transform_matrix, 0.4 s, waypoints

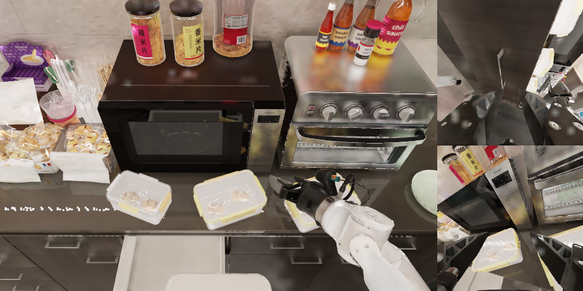R 470 -169 197, 81 42 -41, 23 -87 -43, 76. L 135 135 -81, 80 -55 -22, 28 3 96, 26. Camera 0 3 854, 66 1 -75, 2 -100 1
right matrix: 0.539 0.234 0.809 0.470 -0.255 -0.870 0.422 -0.169 0.802 -0.434 -0.409 0.197; gripper: 0.076
left matrix: 0.523 0.282 0.804 0.135 0.833 0.028 -0.552 0.135 -0.178 0.959 -0.221 -0.081; gripper: 0.026

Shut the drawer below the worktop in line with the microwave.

right matrix: 0.538 0.234 0.810 0.470 -0.255 -0.870 0.422 -0.169 0.803 -0.434 -0.408 0.197; gripper: 0.075
left matrix: 0.522 0.267 0.810 0.135 0.839 0.012 -0.545 0.146 -0.155 0.964 -0.218 -0.095
